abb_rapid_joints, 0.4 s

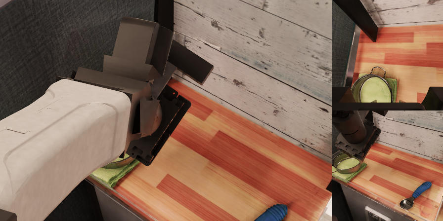R joints 20 70 36 -22 -4 20, 246 117 64, 52 26 -82, 8 -96 -25, 39. Camera -5 -131 587, 49 37 -79, 60 -80 0
MoveAbsJ [19.8,69.5,36.3,-21.7,-4.0,20.4], vmax, fine, tool0;
g_MoveTo 38.7;

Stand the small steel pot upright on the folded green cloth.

MoveAbsJ [19.1,62.8,45.2,-38.5,-4.6,19.3], vmax, fine, tool0;
g_MoveTo 74.0;
